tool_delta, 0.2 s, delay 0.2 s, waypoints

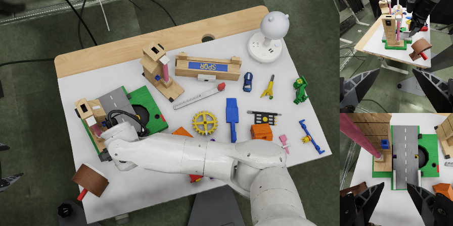R -135 1114 265, -13 97 23, 88 0 48, 54. L -424 1009 201, 54 78 32, 51 0 -86, 80. Camera 1230, 0 95 32, 100 0 0

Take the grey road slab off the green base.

R500496506500499501499 L500500500500500500500
